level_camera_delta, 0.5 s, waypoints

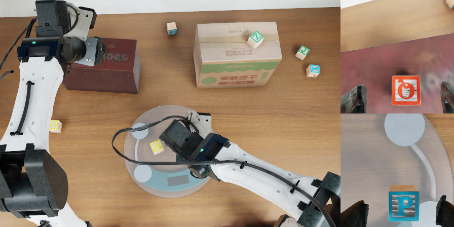R 69 822 216, 1 93 38, 100 1 -6, 62. L -212 689 453, 12 80 58, 98 1 -22, 64. Camera 895, 0 93 36, 100 0 0

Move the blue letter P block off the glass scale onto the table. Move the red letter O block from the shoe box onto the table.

R507527496498497497499 L502533499495502500499
